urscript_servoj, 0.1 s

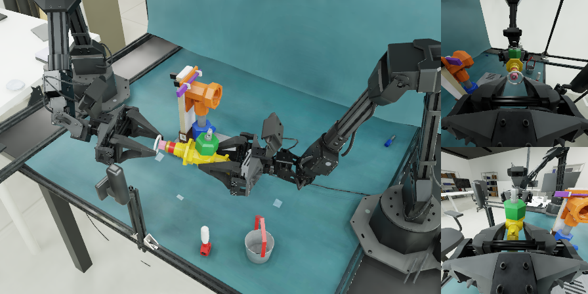R joints 20 12 57 -6 -74 4, -161 -65 162, -41 91 7, 91 41 1, 40. L joints -51 16 27 98 71 -133, -208 49 180, 34 -93 -15, -94 -34 0, 42. Camera -682 -439 796, 61 40 -69, 55 -84 0
servoj([0.3503, 0.2048, 0.9920, -0.1028, -1.2873, 0.0670]) # right
rq_move(106) # right
servoj([-0.8815, 0.2791, 0.4637, 1.7093, 1.2401, -2.3237]) # left
rq_move(99) # left

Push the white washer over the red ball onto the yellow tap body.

servoj([0.3496, 0.2031, 0.9831, -0.1014, -1.2984, 0.0684]) # right
rq_move(255) # right
servoj([-0.8484, 0.2909, 0.4495, 1.7343, 1.2139, -2.3263]) # left
rq_move(122) # left
